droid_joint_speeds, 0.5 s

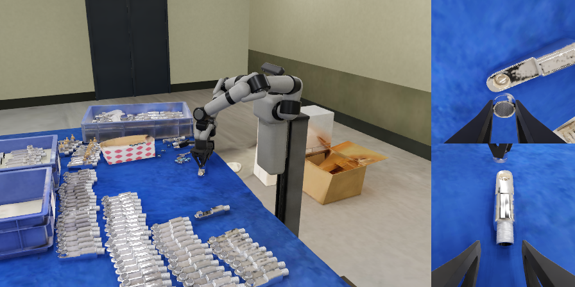R joints -42 77 -73 -130 41 0 -15, 342 -47 40, 32 81 -50, 93 -37 -1, 42. L joints -102 23 -105 -82 101 55 -15, 397 89 66, -5 -9 -99, -71 -69 10, 23. Camera 908 1703 787, -32 -88 -34, -94 34 0

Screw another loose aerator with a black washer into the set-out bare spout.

[0.01, -0.06, 0.01, 0.03, 0.00, 0.02, 0.02, 0.53, 0.02, -0.02, 0.00, 0.02, 0.00, -0.01, 0.00, 0.85]
